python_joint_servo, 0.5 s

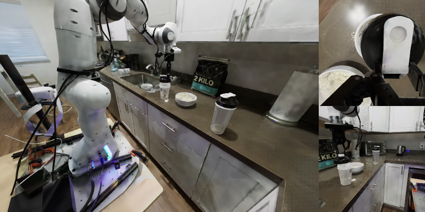R joints 18 14 -6 -100 1 113 58, 608 139 387, -2 -1 -100, 71 70 -3, 42. Camera -26 -493 628, 56 65 -51, 76 -65 1
arm.servo_j([0.322, 0.240, -0.106, -1.746, 0.019, 1.965, 1.021])
arm.gripper.move(0.042)

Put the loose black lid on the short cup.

arm.servo_j([0.312, 0.187, -0.109, -1.856, 0.021, 2.045, 0.979])
arm.gripper.move(0.002)
